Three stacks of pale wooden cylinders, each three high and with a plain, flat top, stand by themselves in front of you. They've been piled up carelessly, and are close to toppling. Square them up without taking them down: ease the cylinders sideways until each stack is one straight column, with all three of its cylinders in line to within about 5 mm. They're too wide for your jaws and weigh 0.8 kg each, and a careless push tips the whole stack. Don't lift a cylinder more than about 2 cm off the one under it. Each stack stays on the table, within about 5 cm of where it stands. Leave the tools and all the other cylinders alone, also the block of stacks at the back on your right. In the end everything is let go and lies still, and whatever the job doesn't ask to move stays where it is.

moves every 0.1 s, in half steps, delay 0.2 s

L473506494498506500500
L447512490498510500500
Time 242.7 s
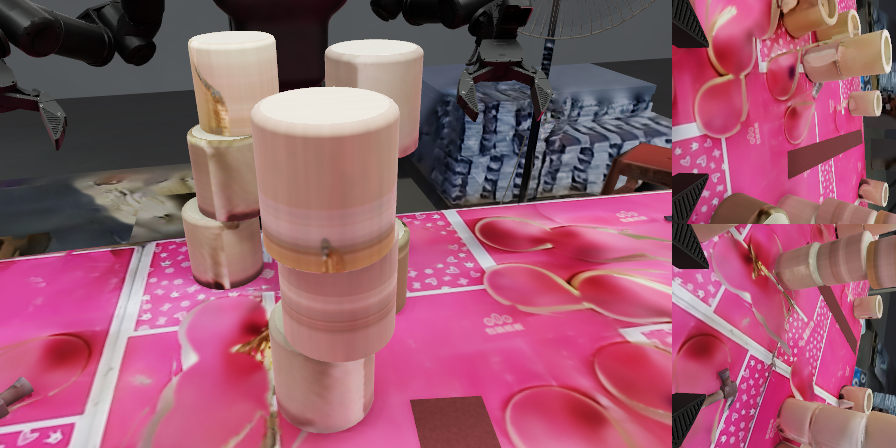C529 R389566419551557436421501438108e389541540 L577572466501559419400500499108e536527593

L429518488498512501500e523462518
L425516487495514503500e537456519
L435520495497514503500
L440520494498514501500
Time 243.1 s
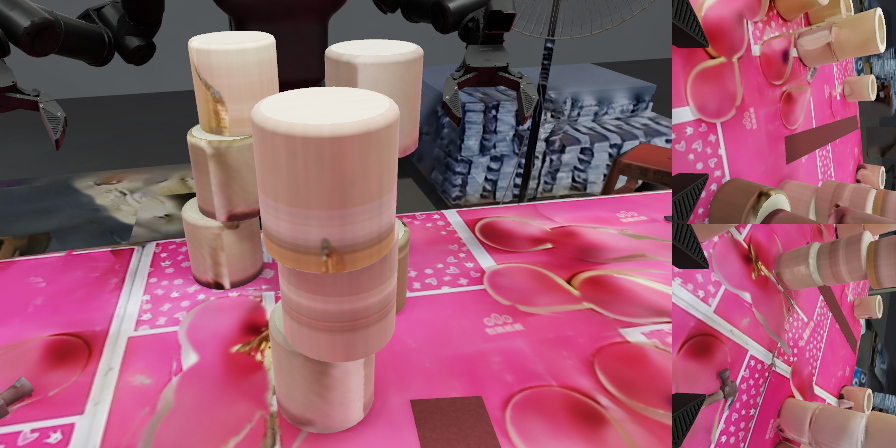C529 R389566419551557436421501438108e389541540 L565574463494556417400500507108e539523595

L432518491498516501500e543480502
L427518489497516503500e551482500
L424522493497518503500
L426520491495520503500
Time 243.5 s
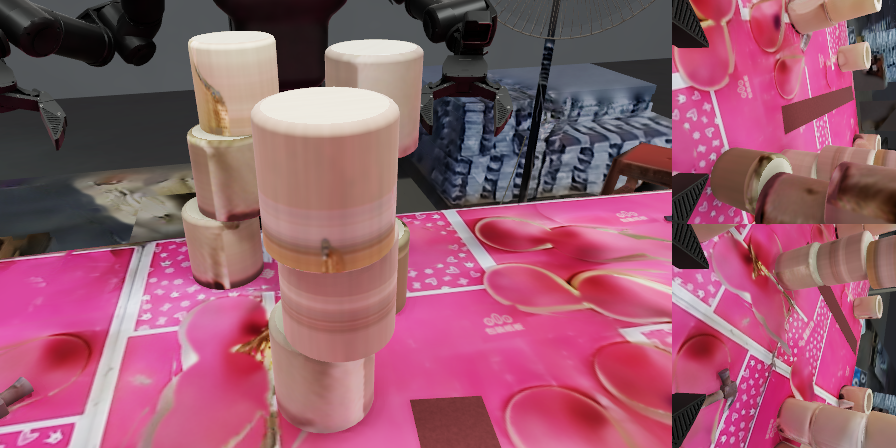C529 R389566419551557436421501438108e389541540 L552577461485554417402500518108e545520595

L427518489493520503500
L427518489493520503500
L427518489495520503500
L427518489495522503500
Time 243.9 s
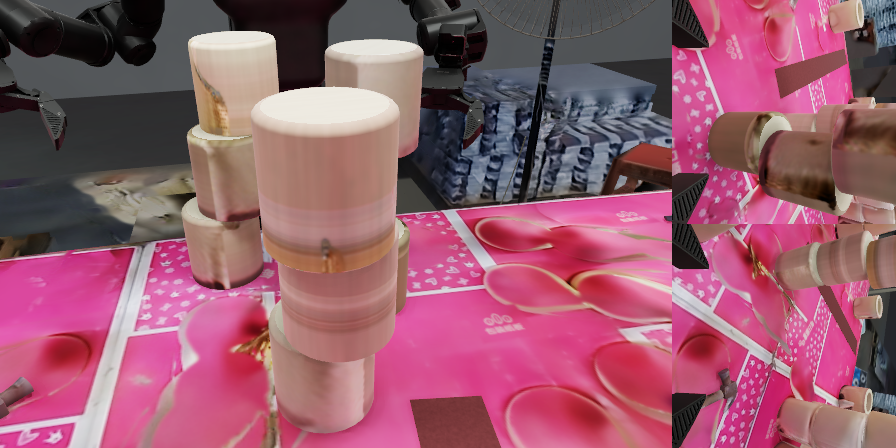C529 R389566419551557436421501438108e389541540 L537581459473550418405500531108e551522593

L427516487495522503500
L427516487495522503500
L427514487493522504500
L457508492495512503500
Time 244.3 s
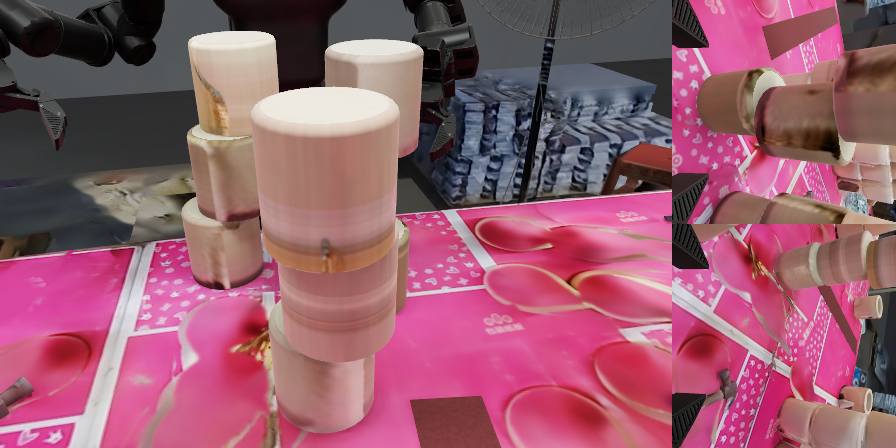C529 R389566419551557436421501438108e389541540 L522584457460547421411500546108e556527589

L457510492498510501500
L441512488496516501500
L429514488495520503500
L427514485495518503500
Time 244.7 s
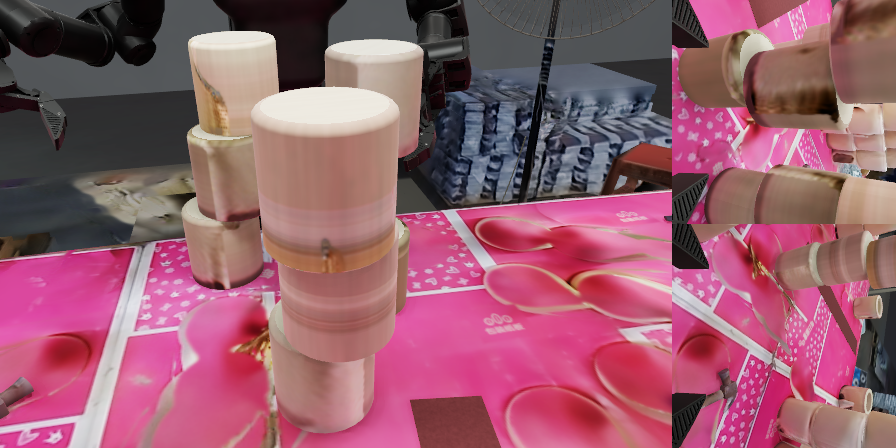C529 R389566419551557436421501438108e389541540 L511586455451544425416500555108e558533583

L428514483497516505500
L427514485497518505500
L428514483495516503500
L428514481495514503500
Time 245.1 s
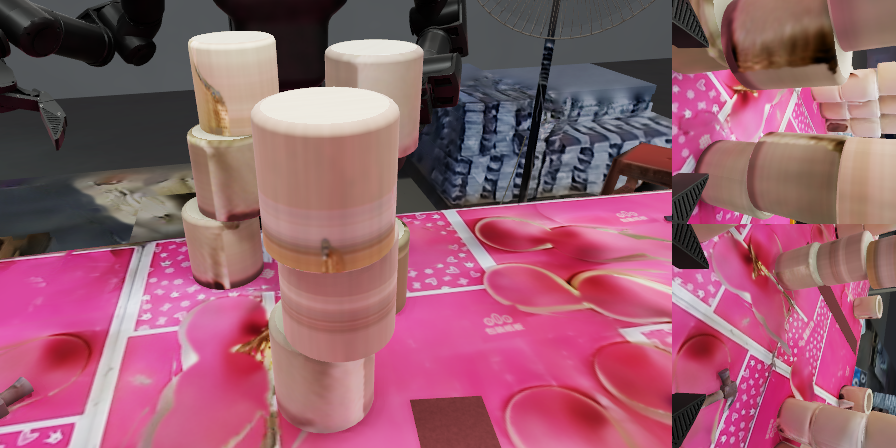C529 R389566419551557436421501438108e389541540 L496590452440540431424500565108e559542576

L428512483497514503500
L457508490500508502500
L457506490500508502500
L447512488498510501500
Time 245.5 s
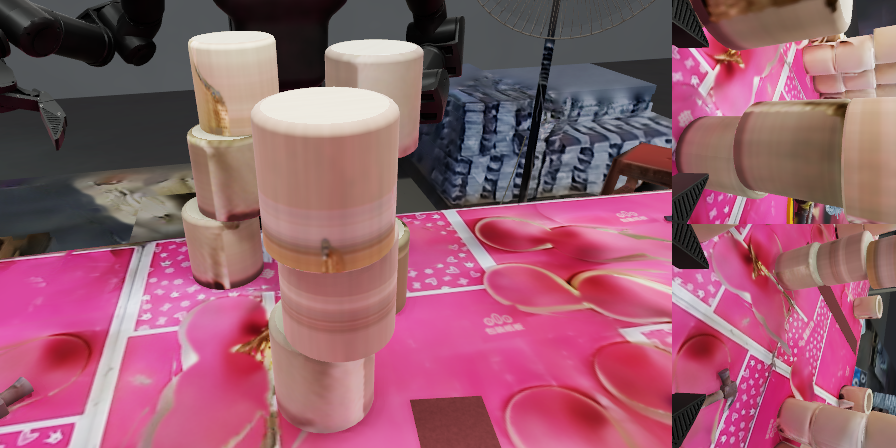C529 R389566419551557436421501438108e389541540 L484592449434538435430500571108e556549568

L446510485497510503500
L458508488498508501500
L475504492
L479504495500504502500
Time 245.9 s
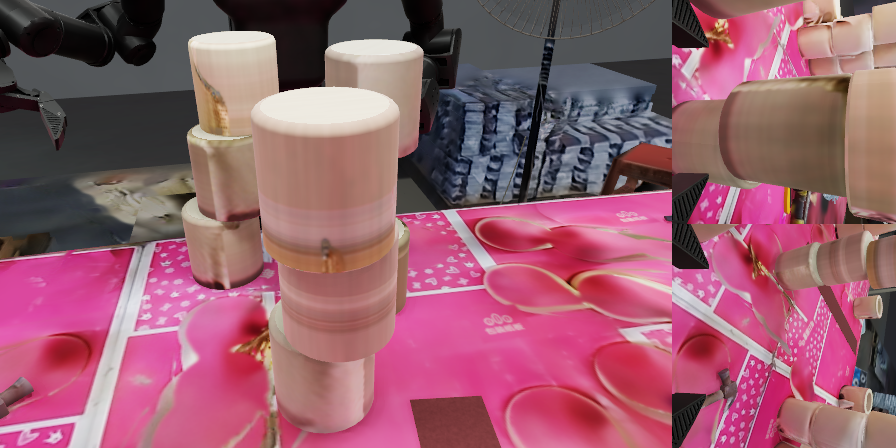C529 R389566419551557436421501438108e389541540 L474594447430536439435500576108e553554563

L479506495
L479504495500504500500
L482504496
L486502497
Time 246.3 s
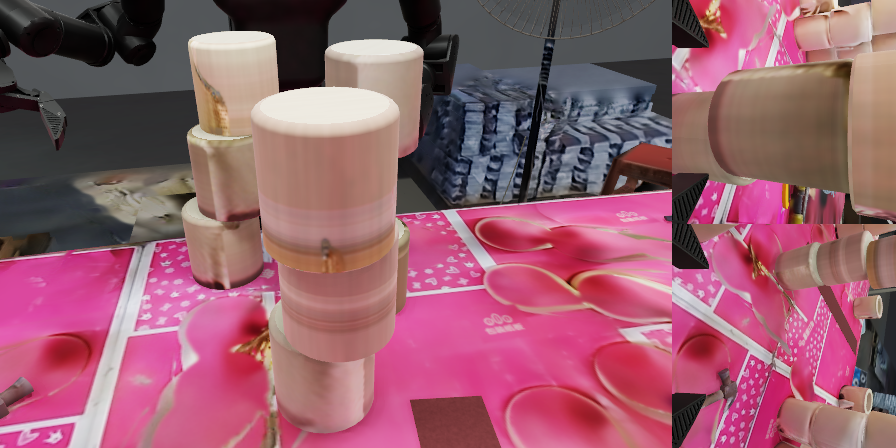C529 R389566419551557436421501438108e389541540 L470595446428535441436500577108e552556560

L486502497500502502500
L488502497
L488504497
L488502497498502500500
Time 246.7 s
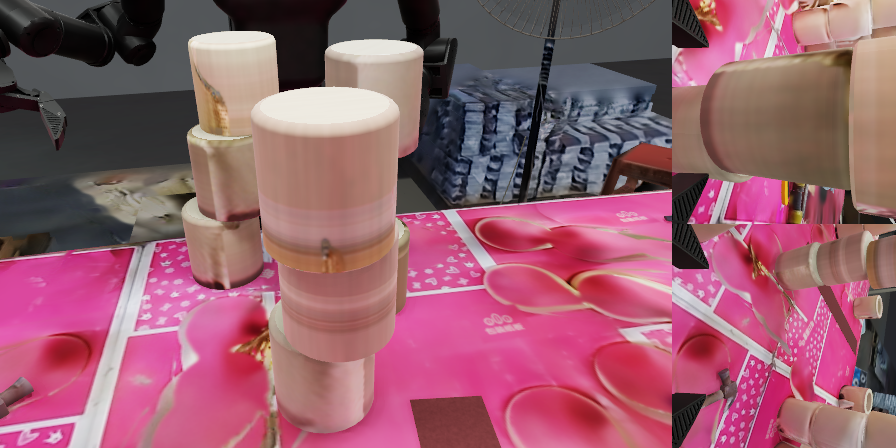C529 R389566419551557436421501438108e389541540 L467595445427535441437500578108e550557559

L493502496
hold
hold
hold
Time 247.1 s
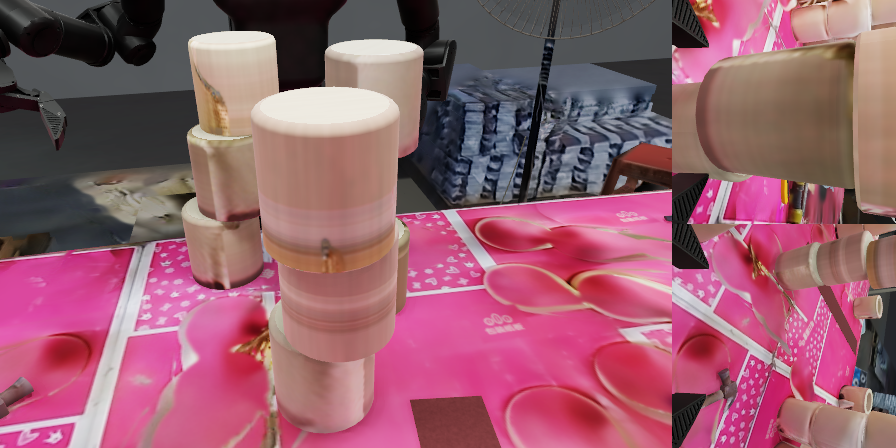C529 R389566419551557436421501438108e389541540 L466596445427535442438500578108e549558557

hold
L487500493
L475500486
L473500485
L480502487
L483502494
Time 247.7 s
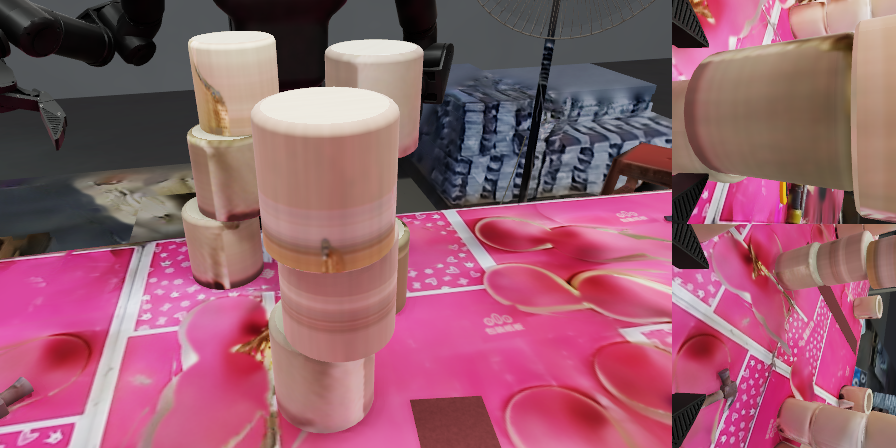C529 R389566419551557436421501438108e389541540 L462595443426534442438501579108e547559556

L482500498
L481500504e504502493
L475498509e506502493
L473498512
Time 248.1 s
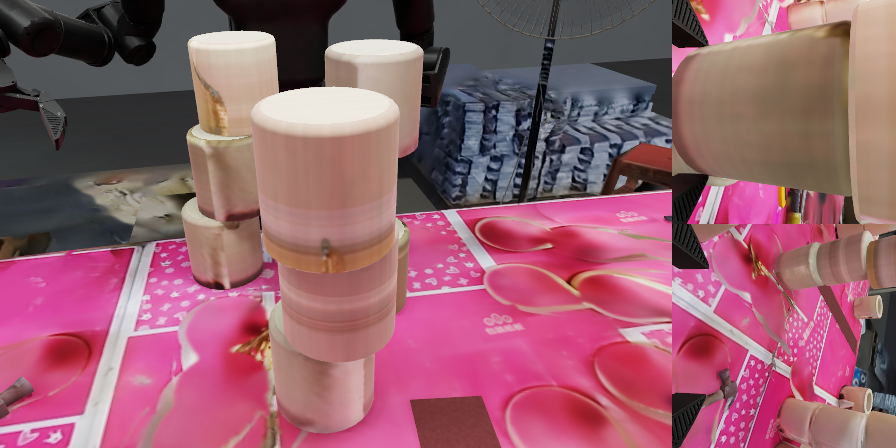C529 R389566419551557436421501438108e389541540 L460596441427535441437501578108e546560554

L470498514
L476498513
L479498512
L479498510
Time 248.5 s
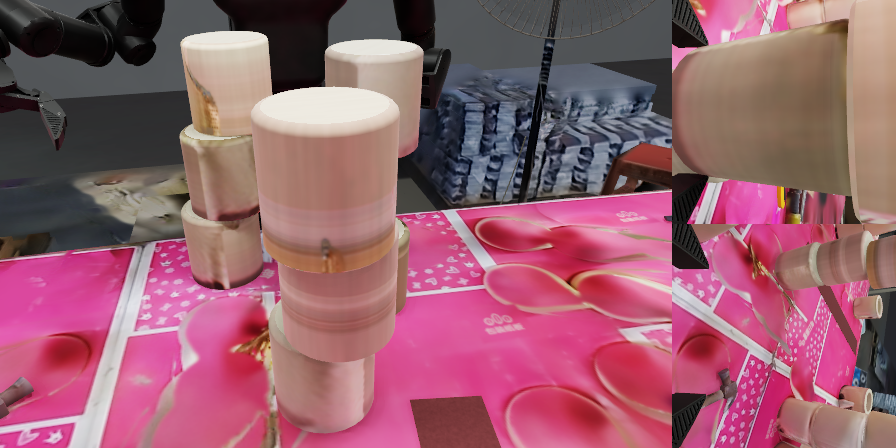C529 R389566419551557436421501438108e389541540 L457596441428535440437502578108e546560553

L475498509e506502491
L479498510e509502490
L481498510
L479498510
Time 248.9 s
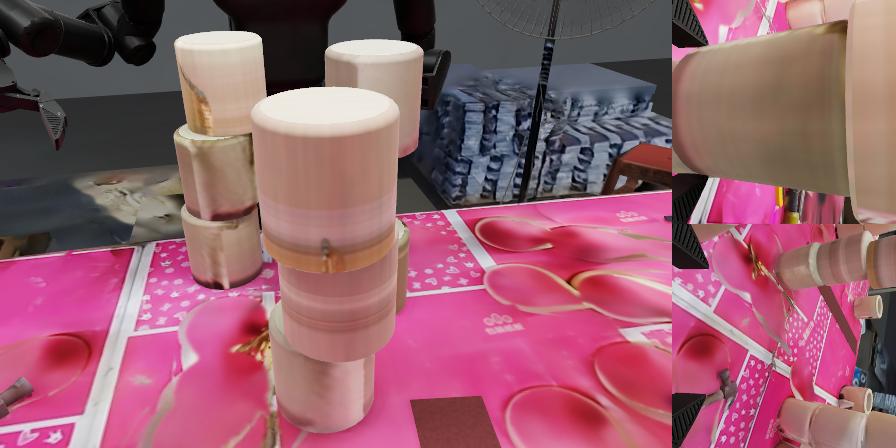C529 R389566419551557436421501438108e389541540 L454596442427535441437502578108e545561552

L482498508
L488498509
L490498508
L490498508
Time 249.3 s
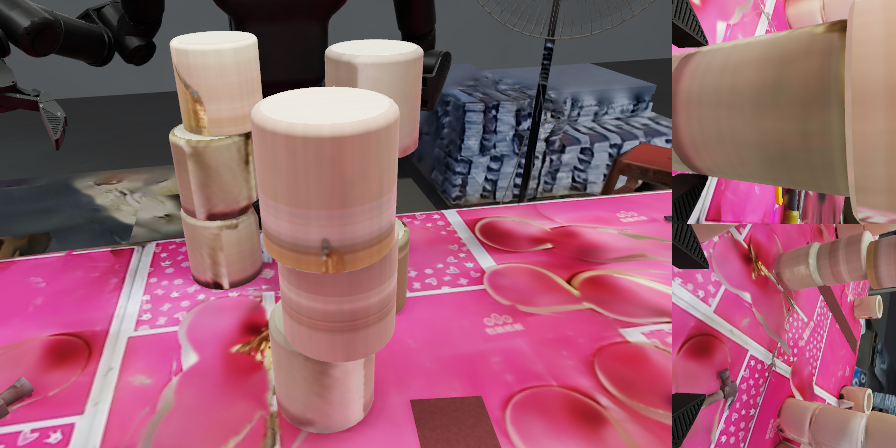C529 R389566419551557436421501438108e389541540 L453596442427535441437502578108e545561551

L490498508
L490498508
L490498508
L490498508
L491498504
L490498500
L490496498
L493496496
L494496499
L496496499e508502492
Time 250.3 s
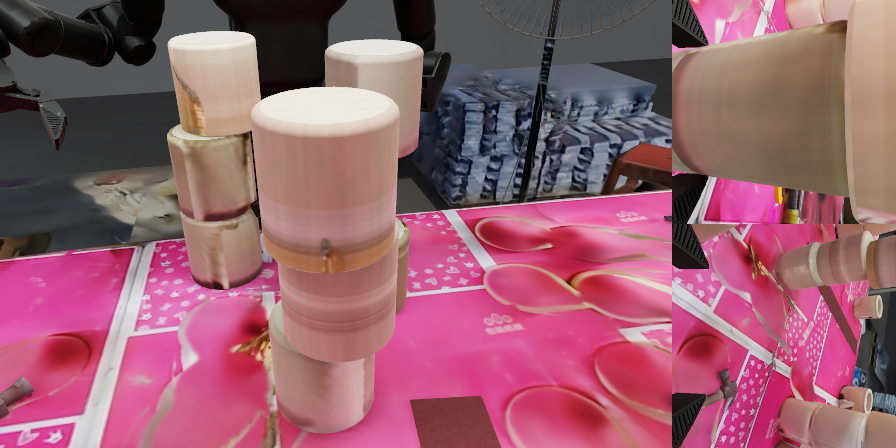C529 R389566419551557436421501438108e389541540 L452596441427535441438501578108e545561551

L496496499e508500492
L498496501
L498496501
L498496501
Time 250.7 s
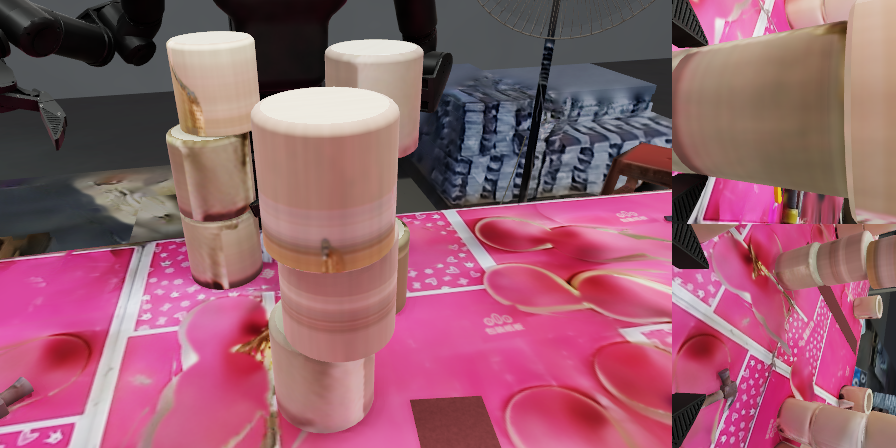C529 R389566419551557436421501438108e389541540 L452595441427535442438501578108e546561550

hold
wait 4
L509500504
L519502508
L535486516500504502500
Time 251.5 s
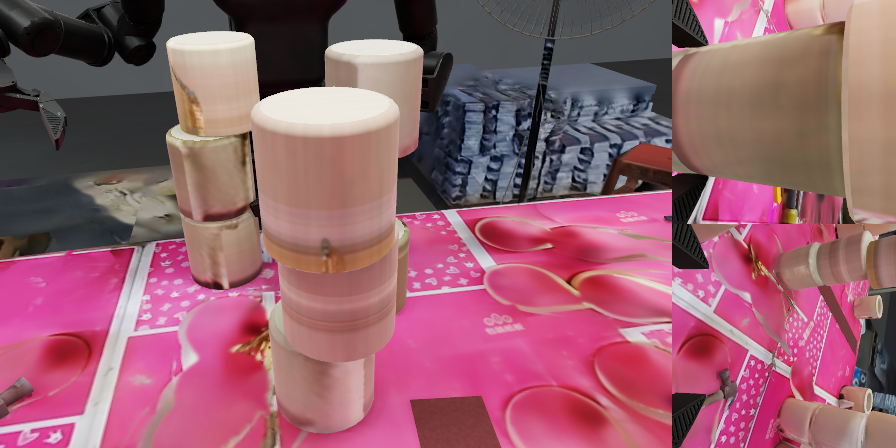C529 R389566419551557436421501438108e389541540 L452595441426534442438501579108e547561550

L549472520500504502500
L551440518495506503500
L542418522495510505500
L537406519495508505500
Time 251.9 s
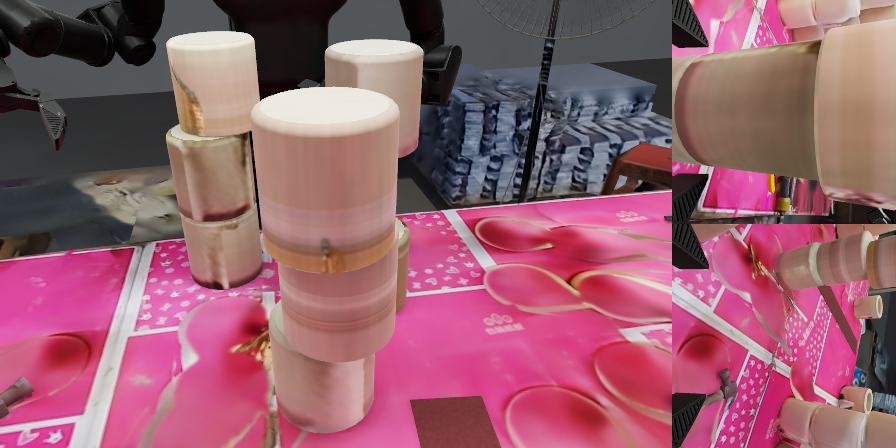C529 R389566419551557436421501438108e389541540 L458586447422530445442499582108e554558553

L533402516495506503500
L525416514495506503500
L522430509495504503500
L516470504
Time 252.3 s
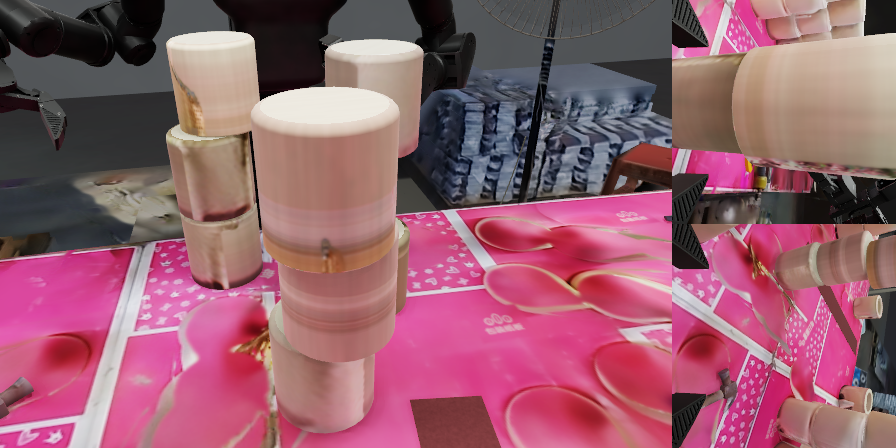C529 R389566419551557436421501438108e389541540 L463566451417524450448500586108e561555556

L511496496
L507510496
L507510496
L507508496
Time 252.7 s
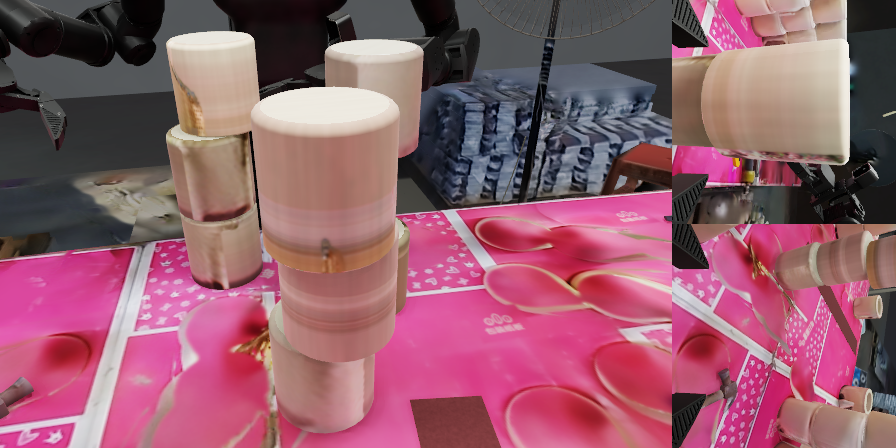C529 R389566419551557436421501438108e389541540 L465561452416523451449500586108e562553557

L507508496
L505508497
L504506499
L502504499
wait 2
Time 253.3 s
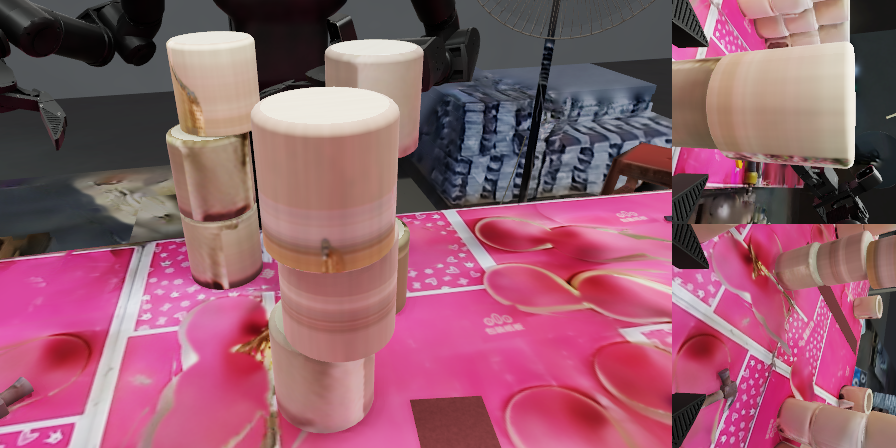C529 R389566419551557436421501438108e389541540 L465562452417524450449500586108e563553557

hold
R503502497e501502496
R508504483497498497500e501512486
R519508463491494494500e502522472
R531514446488492491500e504532456
R547518429486490489500e508540440
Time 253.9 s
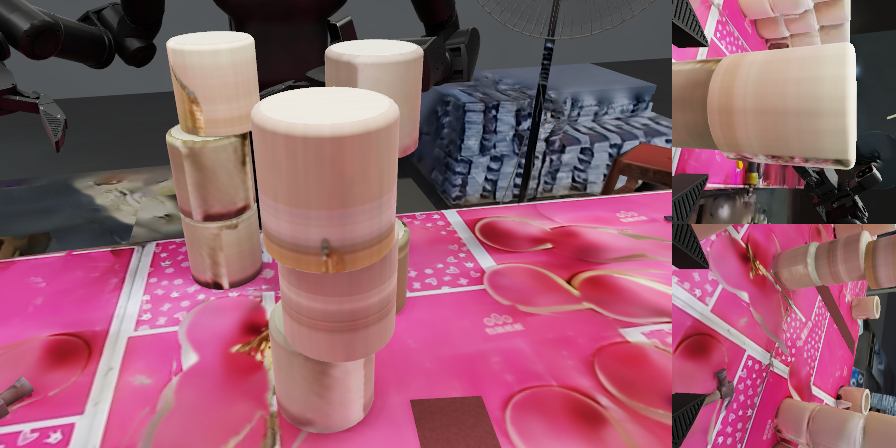C529 R390567415553554435422501437108e389544537 L465562452417524450449500586108e563553557

R563518414483486486500e511546425
R581516400480480487500e512548411
R601516392480476489500e516546397
R623508387478472491500e520540386
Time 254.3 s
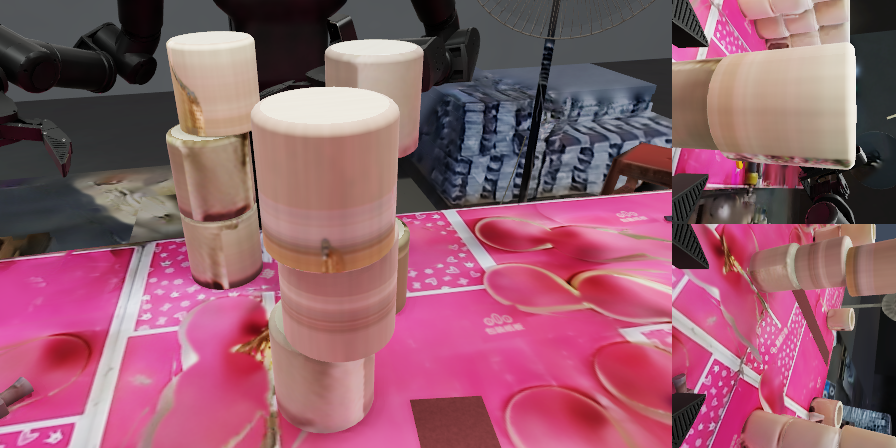C529 R402571399563542435429499430108e391552523 L465562452417524450449500586108e563553557

R643502387477470493500e524532378
R659496391476466498500e526522369
R669488398474462504500e526510362
R675482409473458508500e527496358
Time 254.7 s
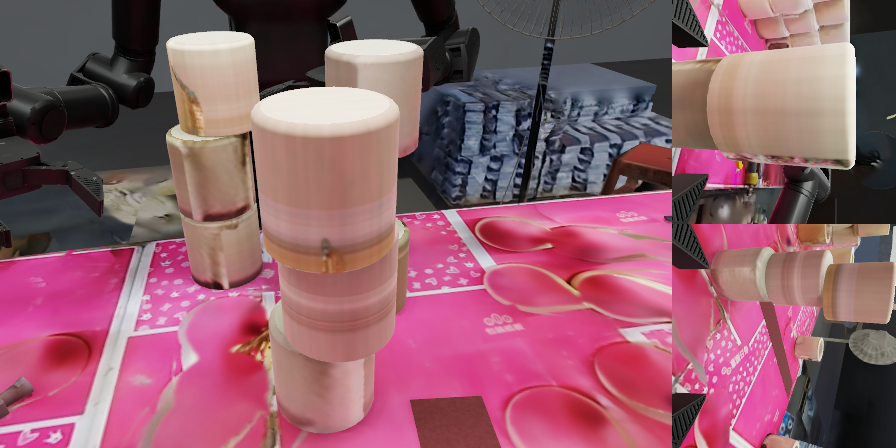C529 R429573377578530444445489417108e395558500 L465562452417524450449500586108e562553557

R674480423472456514500e529482359
R664480439471456520500e528468363
R649482452469458526500e526456370
R625490463468458532500e524444378
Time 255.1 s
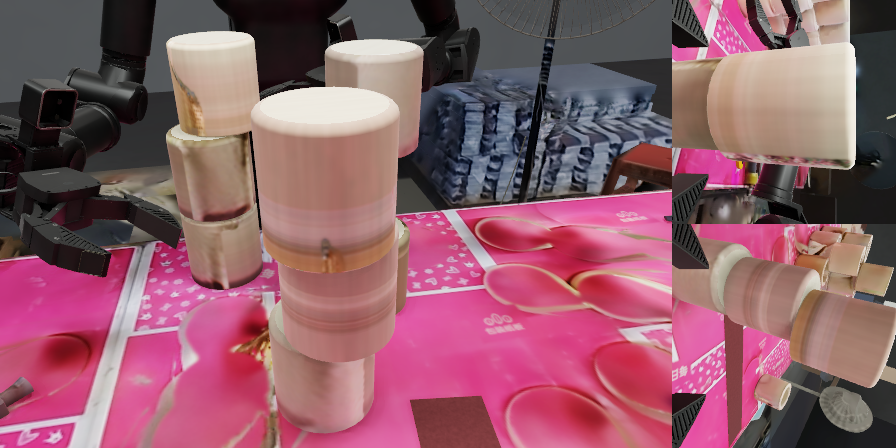C529 R464570361589529464474467409108e401555473 L465562452417524450449500586108e562553557

R597494469470460534500e522434386
R566500470471464536500e518428397
R537506472473468539500e515424409
R511508472475472539500e512424423
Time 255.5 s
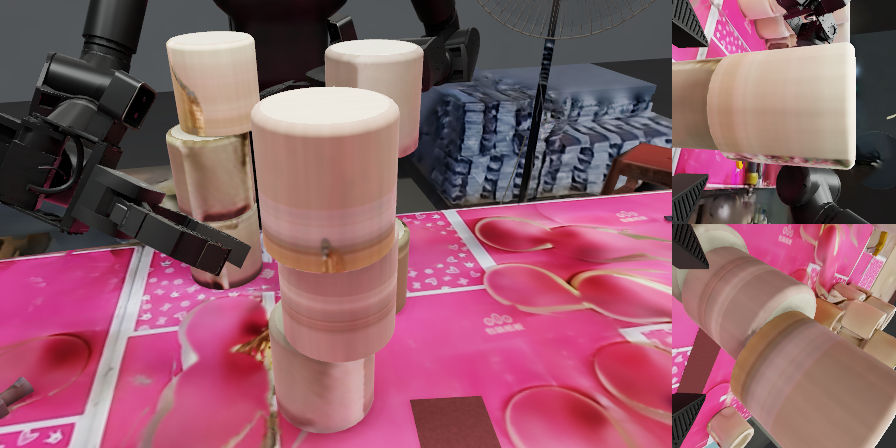C529 R485570355588545482511445417108e405544450 L465562452417524450449500586108e562553557

R486506470477476538500e509426434
R468506470482480535500e504428446
R458502470485486531500e502434455
R451500472485490527500e499446467
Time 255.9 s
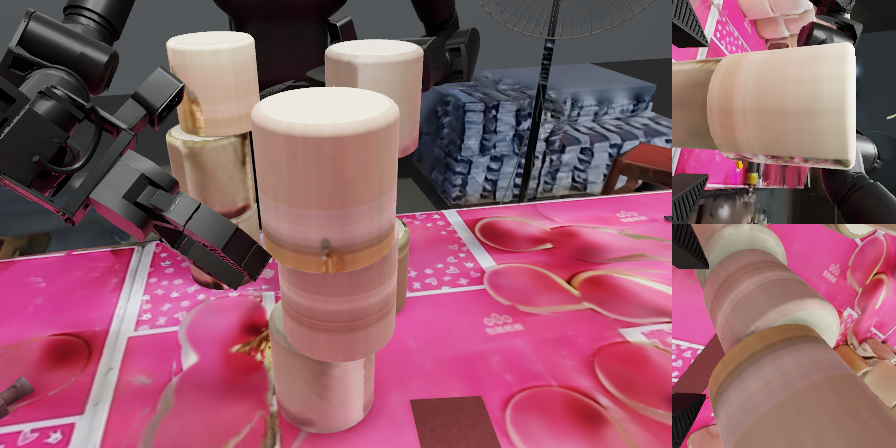C529 R484573351576564489540440431108e407530436 L465562452417524450449500586108e562553557

R456498478489492522500e500456475
R463498483492494517500e502464482
R478496489496496509500e503478488
R489498493e501490494
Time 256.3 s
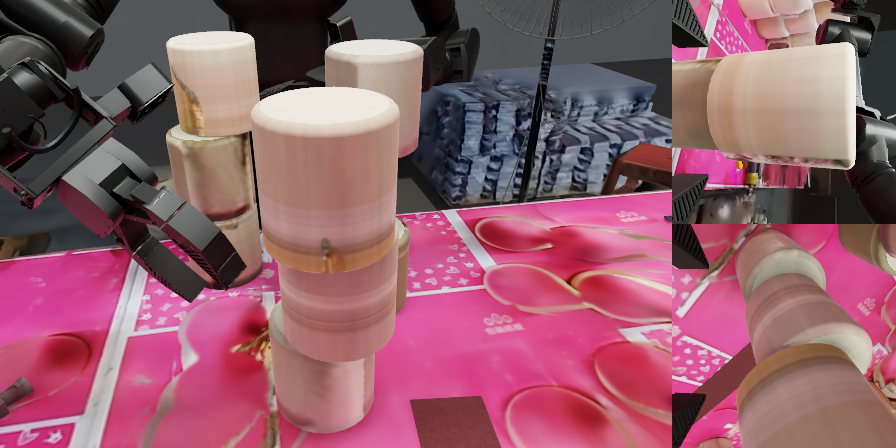C529 R476573346565575488555442439108e408520431 L465562452417524450449500586108e562553557

hold
hold
hold
hold
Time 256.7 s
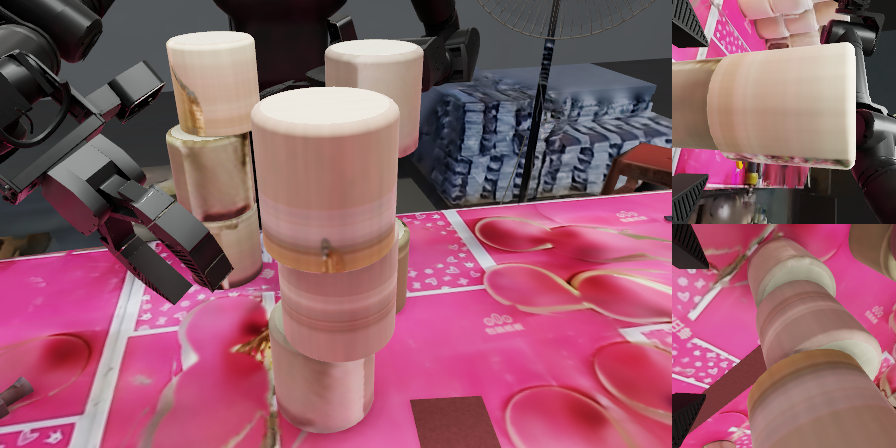C529 R474573346564576488556443440108e408518429 L465562452417524450449500586108e562553557

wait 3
R513500499 L499500498500500500476
R524500495 L497500495500500500476
R530498495 L495500495500500500479
R528496492e517496496 L493502494500500500490
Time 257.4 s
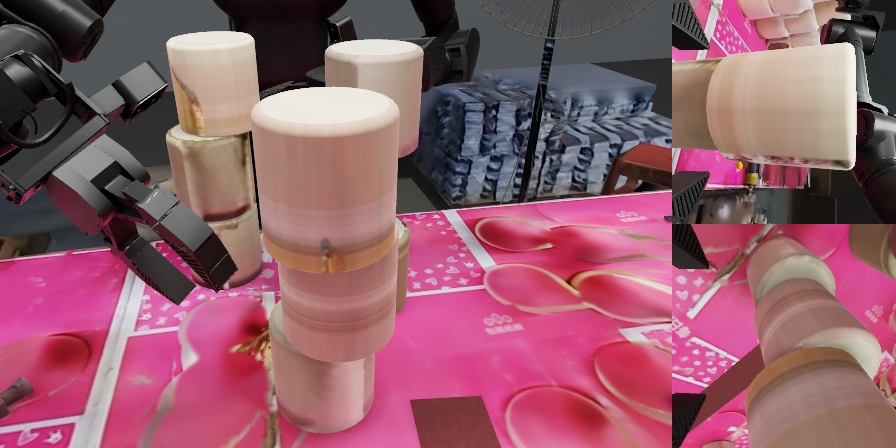C529 R476573345564576488556443440108e410517429 L465562451417524450449500586094e562554556

R520498494498502501500 L495500497
R519498496e506504501 L497500497
R521504499e517496498 L497500495
R528500496 L495500495
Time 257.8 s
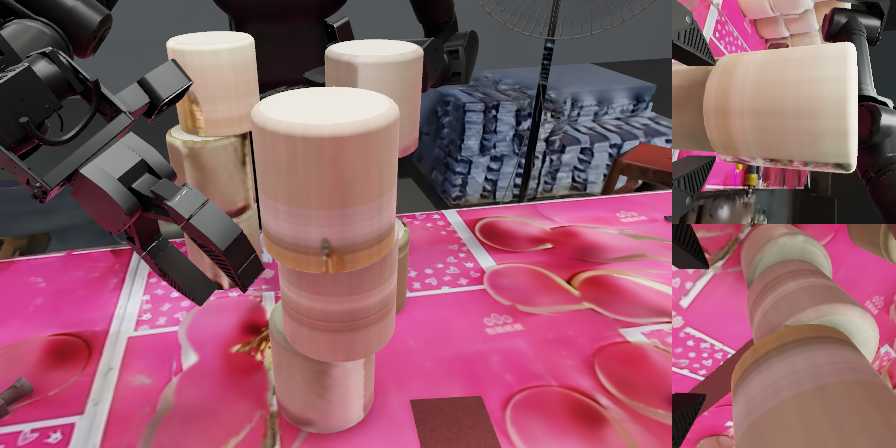C529 R481573344564576486556442440108e414516428 L464562450417524450449500586084e561555555

R530496495 L495502495
R517498496 L497500497
R516498500 L497500495
R519498498498500500500 L493500494
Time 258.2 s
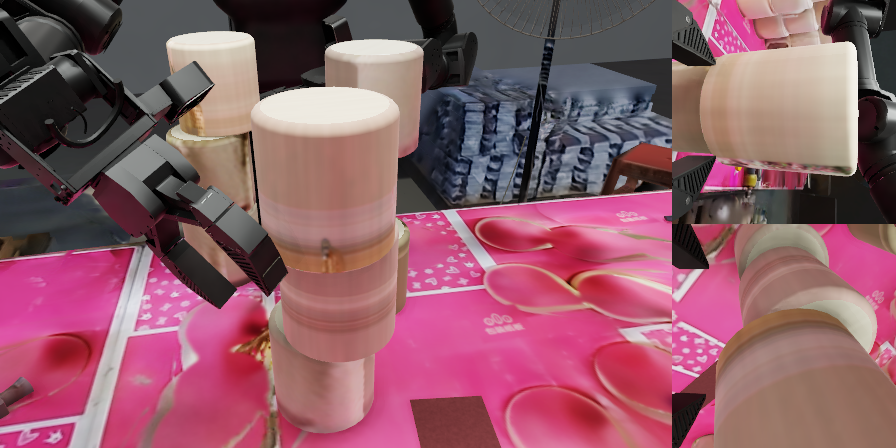C529 R486573343564576486556442440108e417515427 L463562449417524450449500586084e561555554

R520500501 L493500494
R518502502498500501500 L493498494
R516500504 L492496492
R509502506 L493496494
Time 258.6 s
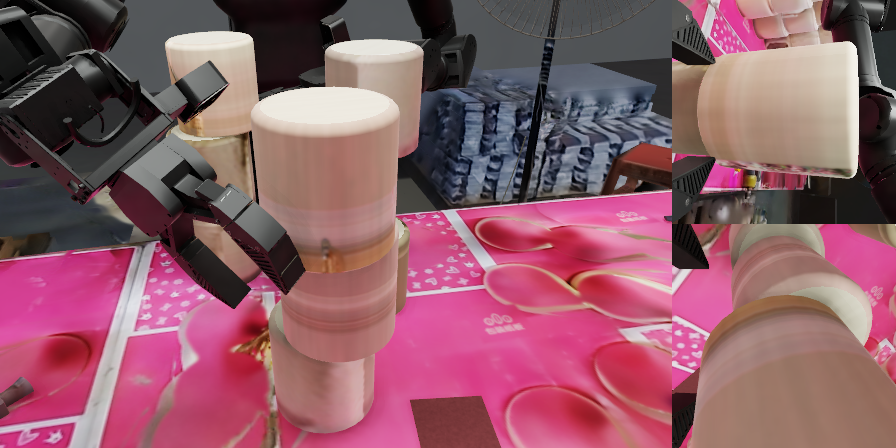C529 R490572343564576485556442441108e418515427 L462562448417524450449500586086e560556553

R501502506 L493496494
R500498510 L493496494
R501498513 L493496494
R498500508 L495496497
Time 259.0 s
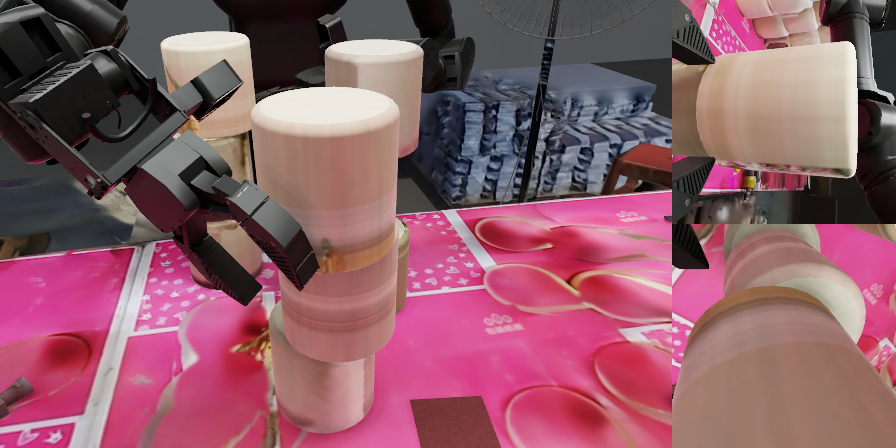C529 R492572345563576485556442441108e417518429 L461562447417524450449500586086e559557551

R500500510 L497496497
R501498513 L495496497
R503498513 L495496495
R503498513 L495496495
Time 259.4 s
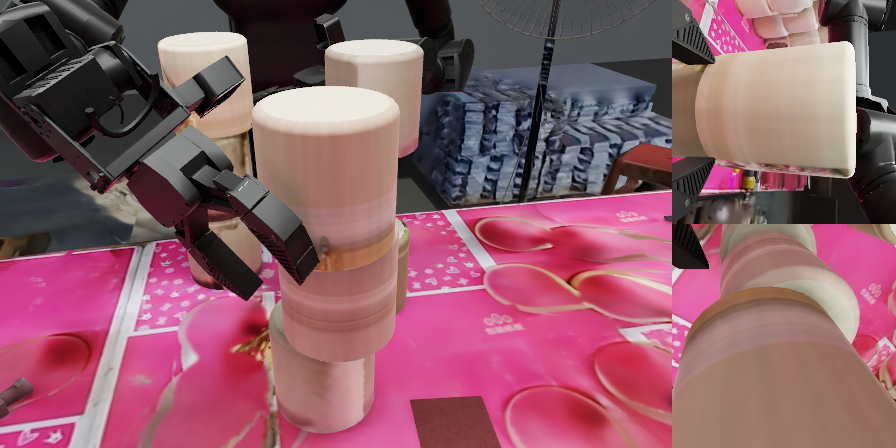C529 R492572346563576484556442441108e414521430 L460562447417525450449500586086e558558550

R502500511 L497496497
R502500511 L497496497
R502498511 L495494497
R503498513 L495494497
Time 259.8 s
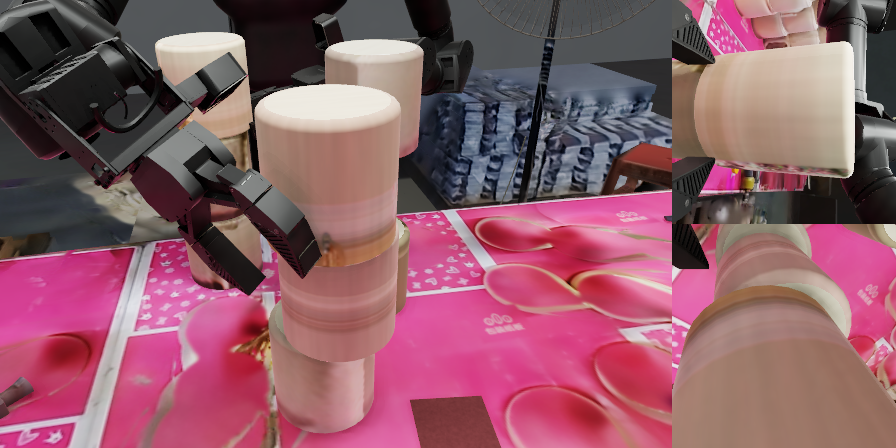C529 R493571347563576484555441441108e413523432 L460561446417525450449500586086e557558550

R503498513 L495494497
R503498513 L495494495
R502498509 L497496497
R502498509 L497496497
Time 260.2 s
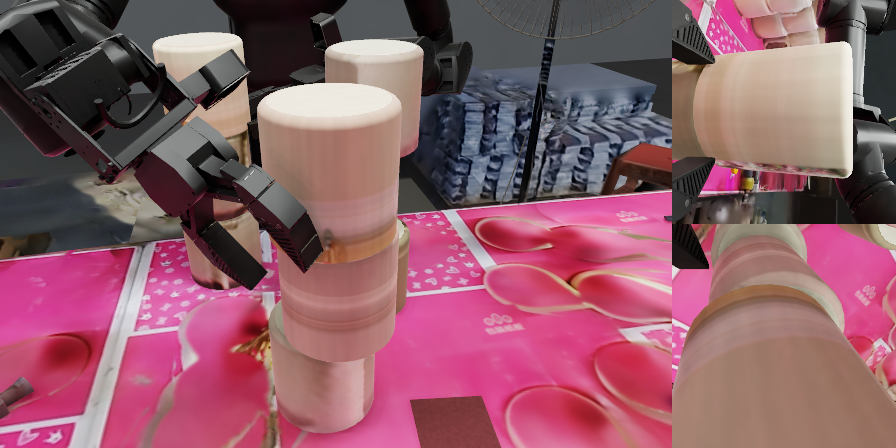C529 R493571349563576484556442441108e411525433 L459561445417525450449500586086e557559549

R502498511 L495494497
R504498511 L495494497
R502498509 L497496497
R501500506 L498496500
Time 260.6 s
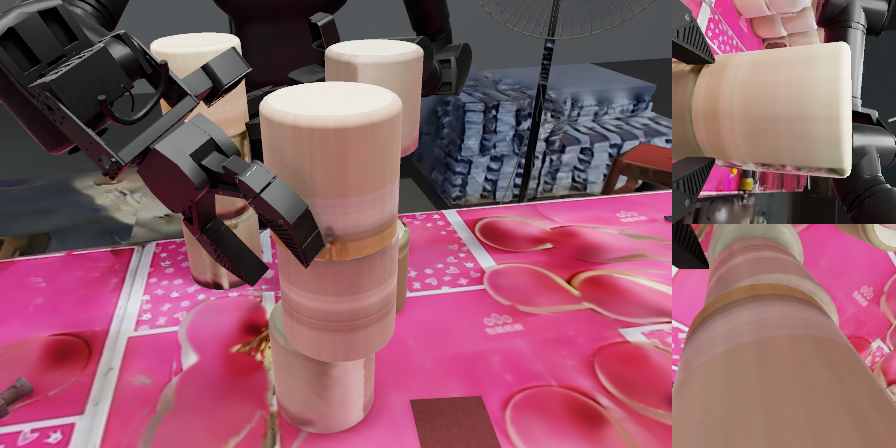C529 R493570350563576484556441441108e411526433 L458561445417525450449500586086e556559548

R501500504 L498496500
L498496500
L498496500
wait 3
R501500504
R503498507
R503498507
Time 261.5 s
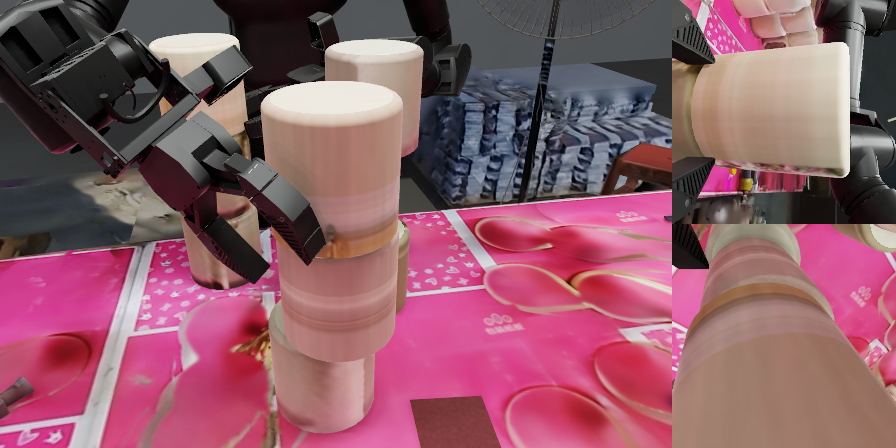C529 R494570351563576485556442441108e410527434 L458561444417524450449500586086e556559548

R503498507
R501498506
hold
hold
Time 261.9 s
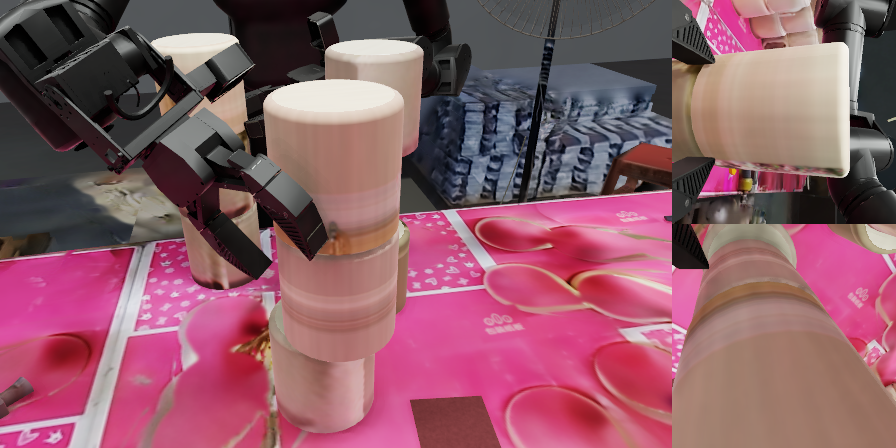C529 R494570352563576485556442441108e410527434 L458561444417524450449500586086e556559548

hold
hold
L509500506
L518500512
L543506520503502497500
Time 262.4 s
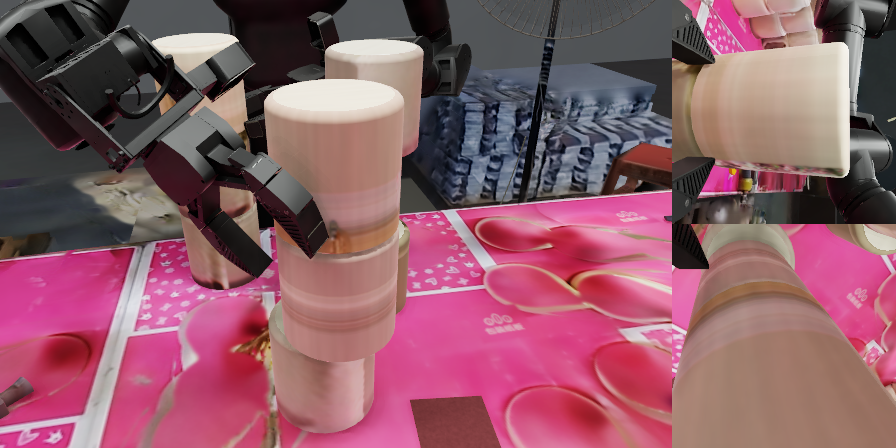C529 R494570352563576485556442441108e409528435 L458560445417523450449500586086e557559549

L564510525503504497500
L548510513
L549514509503500497500
L562510514505504497500
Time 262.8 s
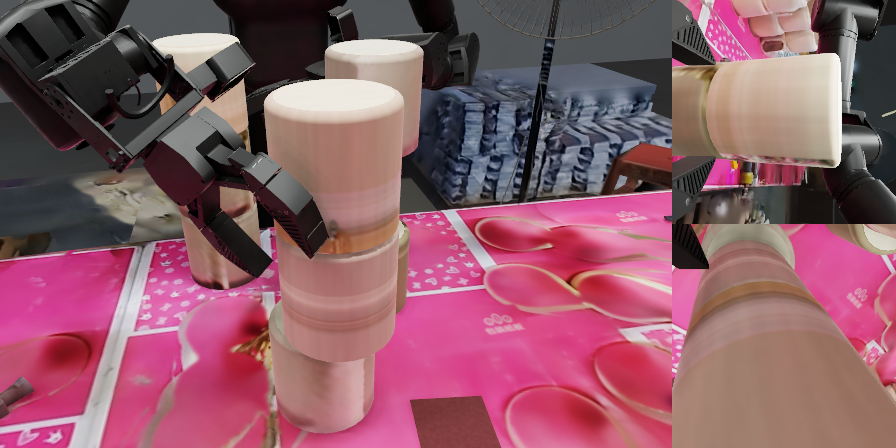C529 R494570352563576485556442441108e409528435 L467559448416524451450501587085e563555553

L577512512503504495500
L556510507
L557512503
L567512505503502497500
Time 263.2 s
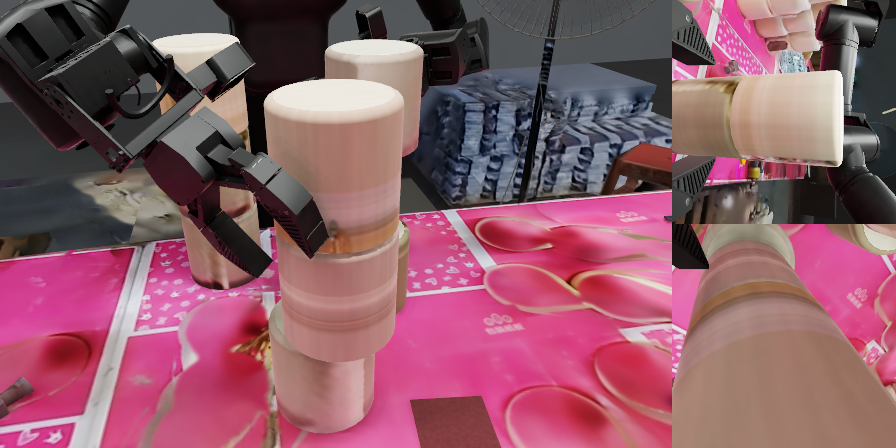C529 R494570352563576485556442441108e409528435 L478559451415525454453501588085e569549557

L580514502503504495500
L558514499503502495500
L559514493503500495500
L567510495503504497500
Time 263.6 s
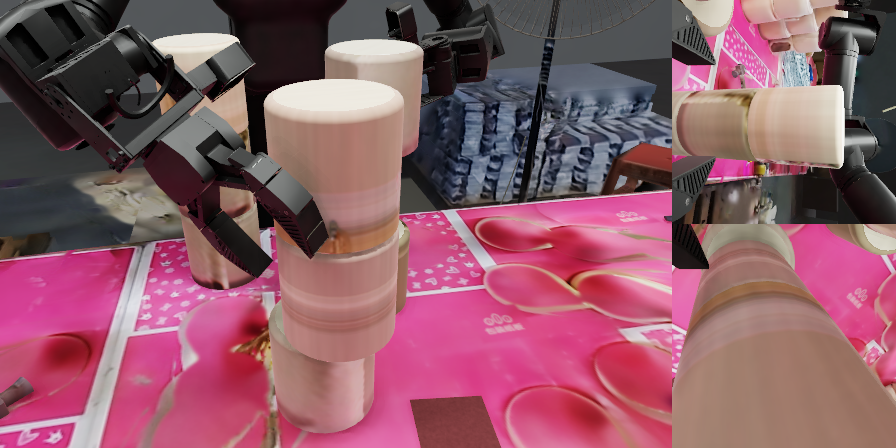C529 R494570352563576485556442441108e409528435 L490559452414526457455501589085e574545559

L581512488503502495500
L558512491
L557510486501502496500e509498490
L565510484503506497500
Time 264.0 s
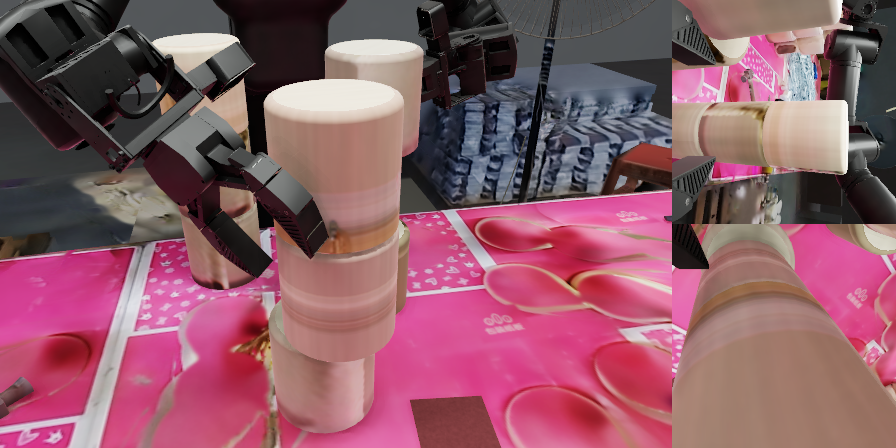C529 R494570352563576485556442441108e409528435 L502559450413527459457501590085e578543558

L578508473
L556508480501500496500
L551510473503504497500
L558508464503506497500
